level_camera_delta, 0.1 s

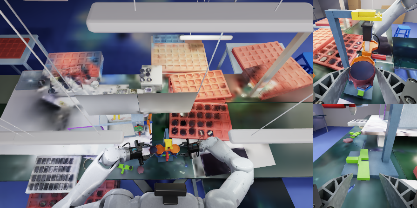R 168 1233 314, -92 38 -8, -9 0 100, 45. L -13 1019 262, 85 45 27, 30 2 -95, 45. Camera 1284, 1 87 49, 100 -1 0

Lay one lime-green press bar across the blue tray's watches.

R483515493499499500499 L513503503502499495456
